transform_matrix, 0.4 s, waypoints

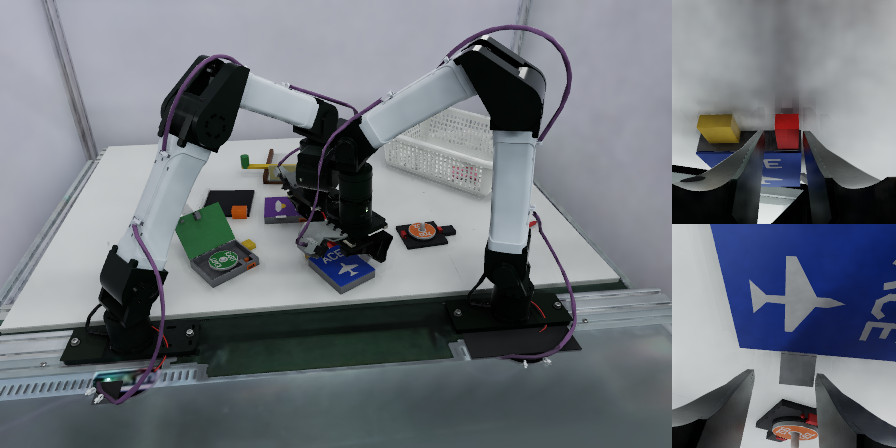R 158 -98 34, -1 -3 -100, 86 51 -3, 45. L 235 -24 24, -7 -2 -100, 50 -87 -2, 31. Camera -575 52 607, 82 -9 -56, -11 -99 0
right matrix: -0.508 0.861 -0.013 0.158 0.861 0.508 -0.032 -0.098 -0.021 -0.027 -0.999 0.034; gripper: 0.045
left matrix: 0.865 0.497 -0.073 0.235 0.497 -0.868 -0.015 -0.024 -0.071 -0.023 -0.997 0.024; gripper: 0.031

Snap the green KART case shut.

right matrix: -0.508 0.861 -0.002 0.161 0.861 0.508 -0.002 -0.091 -0.001 -0.003 -1.000 0.075; gripper: 0.046
left matrix: 0.870 0.491 -0.051 0.237 0.491 -0.871 -0.019 0.008 -0.054 -0.008 -0.999 0.078; gripper: 0.038
